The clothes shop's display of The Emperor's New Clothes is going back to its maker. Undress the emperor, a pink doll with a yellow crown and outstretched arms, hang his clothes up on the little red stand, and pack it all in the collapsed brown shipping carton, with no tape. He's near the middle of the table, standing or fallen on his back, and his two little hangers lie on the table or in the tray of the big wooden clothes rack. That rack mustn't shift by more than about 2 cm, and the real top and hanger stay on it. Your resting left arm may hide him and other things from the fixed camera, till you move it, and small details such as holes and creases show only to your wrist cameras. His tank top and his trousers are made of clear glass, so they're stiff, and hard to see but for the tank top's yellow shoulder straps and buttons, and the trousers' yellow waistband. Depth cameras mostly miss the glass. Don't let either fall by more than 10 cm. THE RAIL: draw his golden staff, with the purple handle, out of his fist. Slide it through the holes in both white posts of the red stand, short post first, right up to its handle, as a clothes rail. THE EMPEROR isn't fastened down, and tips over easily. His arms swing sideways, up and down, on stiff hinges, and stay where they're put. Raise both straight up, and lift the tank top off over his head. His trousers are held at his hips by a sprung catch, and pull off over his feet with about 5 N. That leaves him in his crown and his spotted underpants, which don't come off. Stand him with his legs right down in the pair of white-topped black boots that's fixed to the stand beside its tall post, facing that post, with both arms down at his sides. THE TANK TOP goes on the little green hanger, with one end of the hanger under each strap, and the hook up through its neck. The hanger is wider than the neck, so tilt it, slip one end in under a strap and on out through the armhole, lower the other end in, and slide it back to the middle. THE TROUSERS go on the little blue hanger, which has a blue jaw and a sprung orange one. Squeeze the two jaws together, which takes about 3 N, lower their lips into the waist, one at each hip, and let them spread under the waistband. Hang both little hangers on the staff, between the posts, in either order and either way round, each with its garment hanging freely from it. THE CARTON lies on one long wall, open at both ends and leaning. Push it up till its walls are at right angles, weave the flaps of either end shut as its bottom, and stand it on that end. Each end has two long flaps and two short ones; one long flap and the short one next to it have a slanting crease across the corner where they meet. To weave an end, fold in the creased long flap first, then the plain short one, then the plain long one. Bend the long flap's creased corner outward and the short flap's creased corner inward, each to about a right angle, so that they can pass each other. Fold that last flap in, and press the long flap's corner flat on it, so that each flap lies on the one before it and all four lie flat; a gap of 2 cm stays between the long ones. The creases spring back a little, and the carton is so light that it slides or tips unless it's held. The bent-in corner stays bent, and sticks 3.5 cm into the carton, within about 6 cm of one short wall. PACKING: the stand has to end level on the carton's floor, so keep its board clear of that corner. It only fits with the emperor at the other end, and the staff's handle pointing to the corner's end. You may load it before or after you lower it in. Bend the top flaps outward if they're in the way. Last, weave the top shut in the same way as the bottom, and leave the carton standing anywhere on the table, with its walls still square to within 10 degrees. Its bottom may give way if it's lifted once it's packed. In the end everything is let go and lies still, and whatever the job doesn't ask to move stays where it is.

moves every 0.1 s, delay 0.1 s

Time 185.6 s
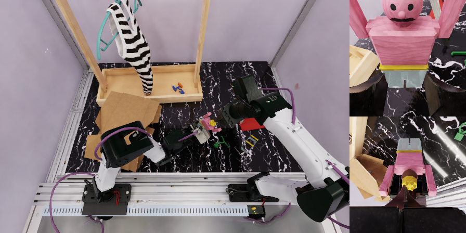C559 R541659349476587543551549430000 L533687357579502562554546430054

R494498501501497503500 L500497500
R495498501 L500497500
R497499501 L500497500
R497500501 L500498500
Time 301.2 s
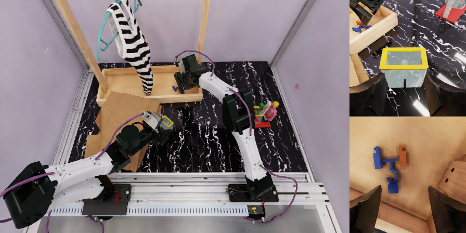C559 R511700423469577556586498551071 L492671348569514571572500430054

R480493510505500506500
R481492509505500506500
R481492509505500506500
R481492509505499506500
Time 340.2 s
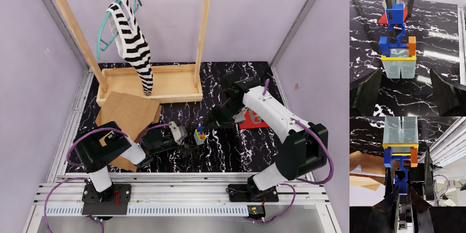C559 R529669342457589488528501404017 L523685339595504531531501405077

R500497498 L482514496496499505500
R500497499 L485516497496499506500
R500498499 L487519496496499506500
R500498500 L489518497496499506500
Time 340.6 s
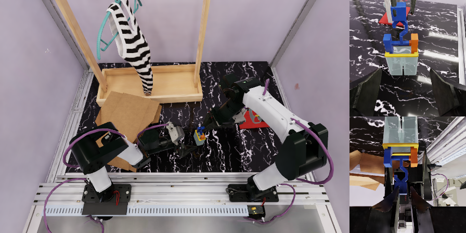C559 R529669342456589487528500404017 L521684338595503531531501405077

R500498501 L489518497496499506500
R500498501 L490518498496499506500
R500498501 L490518498496499506500
R500498501 L490518498496499506500
R500498501 L490519498496499507500
R500498501 L490519498496499507500
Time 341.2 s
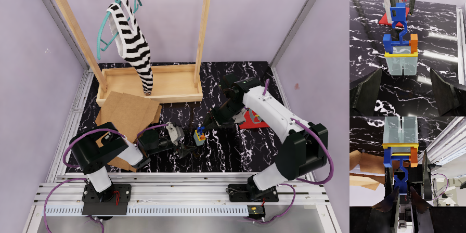C559 R529669342456589487528500404017 L520684338595503531531501405077

R500498501 L491518498496499506500
R500498501 L492517498496499506500
R500498501 L492516498496499506500
R500498501 L492516498496499506500
R500498501 L492516499496499506500
L492516498496499506500
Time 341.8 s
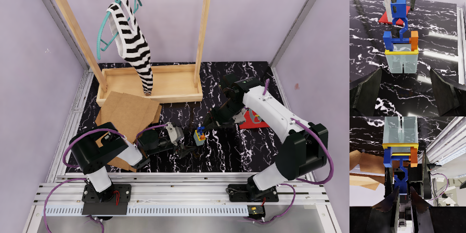C559 R529669342456589487528500404017 L520684338595503531531501405077

L492517498496499506500
L492517498496499506500
L492517498496499506500
L493516498496499506500
L493516498496499506500
L494515499496499505500
L494513500497499505500
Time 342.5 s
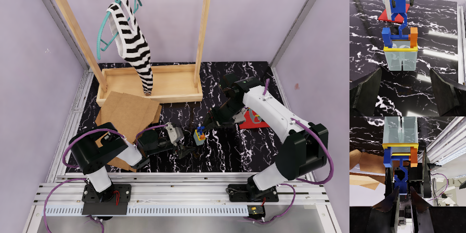C559 R528669342456589487529500404017 L519685337595505531531500405077

L494512500497499504500
L495512499497499504500
L495512499497500504500
L495511499497500504500
L496511499497500504500
L496511498497500504500
L496511498497500504500
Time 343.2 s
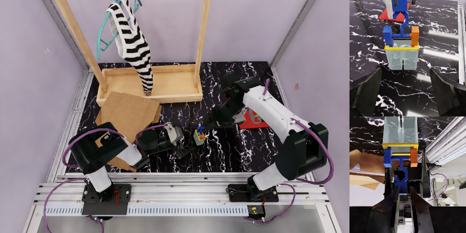C559 R528669342456589487529500404017 L519686338595505531531500405077

L496511498497500504500
R501500502502498500490 L496511498497499504500
R502500504503495500490 L496511498497499504500
R506500510507490499490 L496511499497499504500
R509501515510485497490 L496511499497499504500
R513505520512481496490 L496511499497499504500
R516510522513478494490 L496511499497499504500
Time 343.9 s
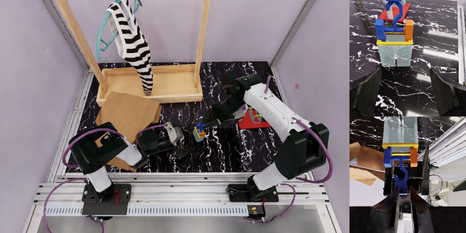C559 R529666344455589490538509408017 L519686338595505531531500405077

R518512521513476492490 L496512499497499504500
R519512521514476492490 L496511499498499504500
R519511521514475491490 L497508499498499503500
R520511522514475491490 L498506500
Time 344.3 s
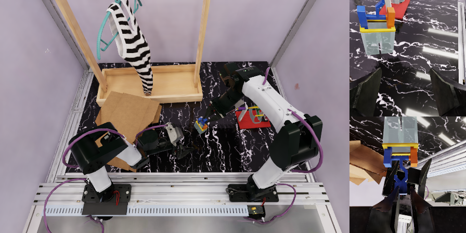C559 R531666351460591494556519420017 L518687337595507531531499405077

R520511522514475490490 L498505500
R521512523514475490490 L498504500
R521512523513475489490 L498503500
R521511524513475489490 L498503500
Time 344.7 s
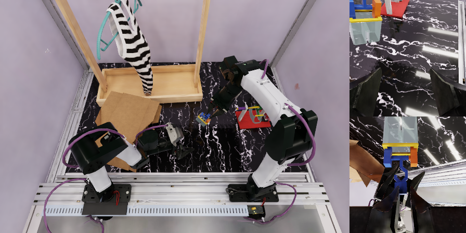C559 R535666357466594499574526438017 L518688337595508531531499405077

R521511525513475489490 L498503500
R521511525513475488490 L498503501
R522511525512475488490 L499503500
R521511526512474487490 L499503501
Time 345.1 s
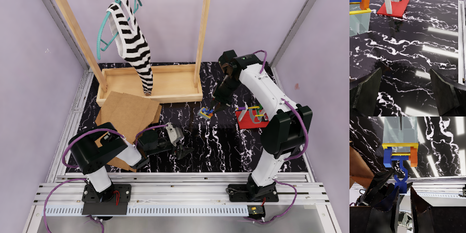C559 R538666363471596504588528461017 L518688337595508531531499405077

R521512526512474487490 L499502501
R522512526511475486490 L499502501
R522511526511475485490 L499502501
R521510528511475485490 L499502501
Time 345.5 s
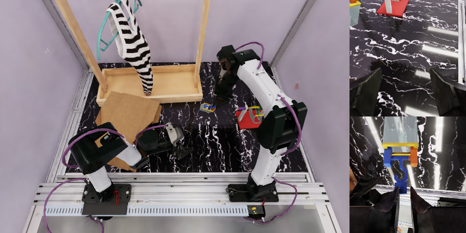C559 R541667368477597508596524484017 L518688337595508531531499405077

R521510528510475484490 L499502501
R521510528509474484490 L499502501
R522510527509474483490 L499502501
R523510527508474483490 L499502501
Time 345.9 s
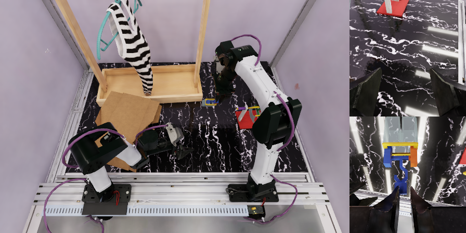C559 R546667376484598514598514511017 L518688337595508531531499405077

R523509526507474482490 L499502501
R523508527507474482490
R524509527506475481490 L499502501
R524509525505475480490
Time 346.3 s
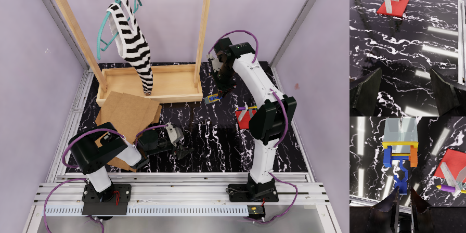C559 R550668381491598517594503533017 L518688337595508531531499405077

R525508526504475480490
R525508525503474480490
R527507524502474479490
R528507523501475479490
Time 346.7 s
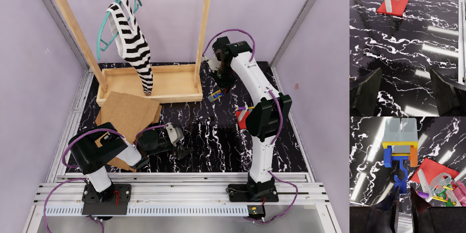C559 R556669387501598520582488557017 L518688337595509531531499405077

R530506522500475479490
R530506522499475479490
R531505520498475479490
R533505519497476479490
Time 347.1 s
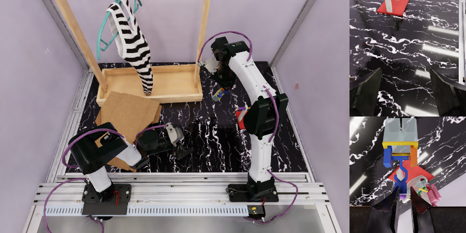C559 R561669391509597521562478575017 L518689337595509531532499405077

R535505517495477479490
R536504515494477478490
R536505513493477479490
R536505510492477479490
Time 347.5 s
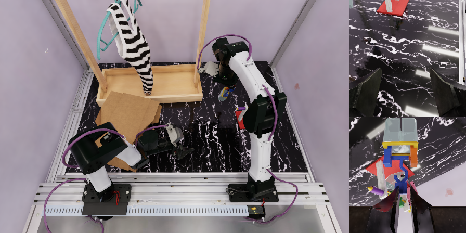C559 R567670394518596520540474588017 L518689337595509531532499405077

R536506507491477479490
R536507503489477479490
R535506501489478480490
R533501502491480482490
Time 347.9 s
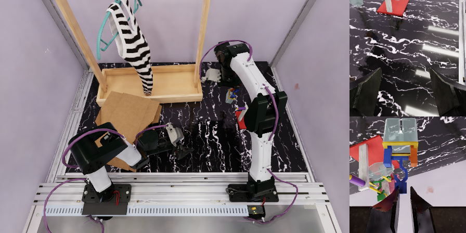C559 R574671395526595517519478596017 L518689337595509531532499405077

R528497503494485486490
R525493503497489489490
R523491502499492491490
R523492500499494491490
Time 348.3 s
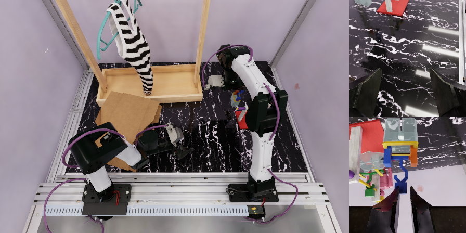C559 R580674395532594511499488599017 L518689337595509531532499405077

R522492499499496491490
R520491499500497492490
R520491498500498492490
R520492497500498493490
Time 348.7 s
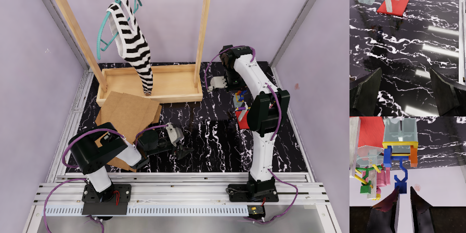C559 R582674395533594510494491599017 L518689337595509531532499405077

R520492497500499493490
R517491498501499493490
R514491499502500493490
R512491499502500494490
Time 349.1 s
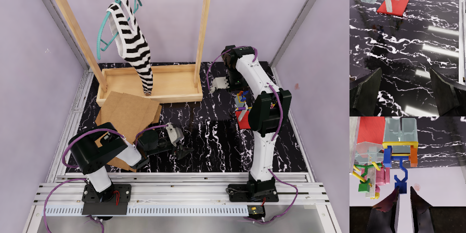C559 R585674394534594509492493599017 L518689337595509531532499405077

R512491499503500494490
R512491499503500494490
R511491499503501494490
R511491500503501494490
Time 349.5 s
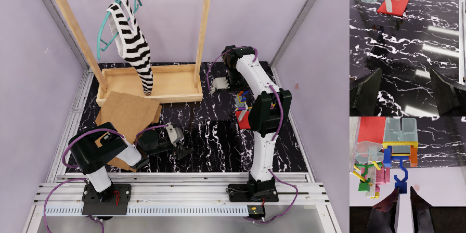C559 R585674394534594509492494599017 L518689337595509531532499405077

R511492500503501494490
R511492500503501494490
R511492500503501494490
R511492500503501494490
R511492500503501494490
R511492500503501494490
R510492500503501494490
R509494501502501496490
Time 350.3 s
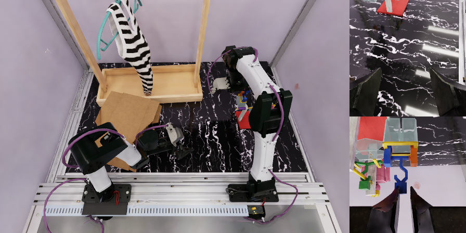C559 R586673394536593509491494599017 L518689337595509531532499405077

R506496501502501497490
R504499501
R502500501
hold
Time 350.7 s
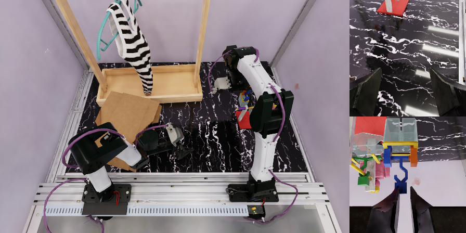C559 R587672394538592510492492599017 L518689337595509531532499405077

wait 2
R502501495
R502503489
R503505482
R503504480
